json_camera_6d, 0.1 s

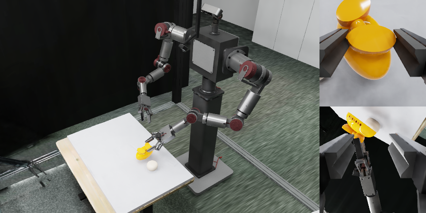R -92 97 2001, 12 84 -53, 77 26 58, 41. L -74 249 1825, -74 52 42, -22 -78 58, 51. Camera 1346, 0 -83 -56
{"right": {"position": [-0.092, 0.097, 2.001], "rotation": [-0.625, 0.480, 0.615, 0.772, 0.263, 0.579], "gripper": 0.041}, "left": {"position": [-0.074, 0.249, 1.825], "rotation": [-0.634, -0.335, -0.697, -0.223, -0.784, 0.579], "gripper": 0.051}}

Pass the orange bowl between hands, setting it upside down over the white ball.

{"right": {"position": [-0.092, 0.097, 2.001], "rotation": [-0.626, 0.480, 0.615, 0.771, 0.263, 0.580], "gripper": 0.042}, "left": {"position": [-0.079, 0.261, 1.814], "rotation": [-0.673, -0.511, -0.534, -0.136, -0.625, 0.769], "gripper": 0.010}}
